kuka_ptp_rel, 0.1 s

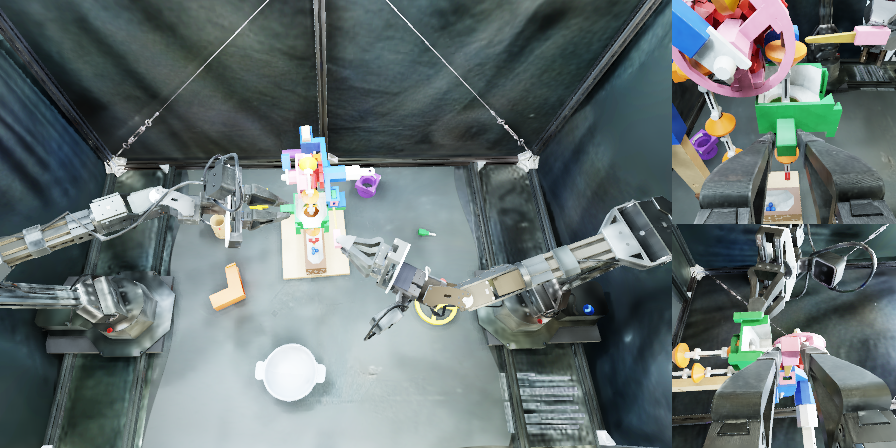R joints 14 -18 36 -111 45 29, 31 -33 365, 44 90 2, 1 -3 100, 13. L joints 29 -26 37 105 -25 -99, 119 75 324, 6 -96 -26, -100 -6 0, 15. Camera -251 -6 1043, 43 -2 -90, -2 -100 2

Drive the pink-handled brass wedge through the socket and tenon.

R: PTP_REL {A1 0.05, A2 0.03, A3 0.05, A4 -0.04, A5 0.07, A6 0.07}
R: GRIP(0.0)
L: GRIP(0.0)
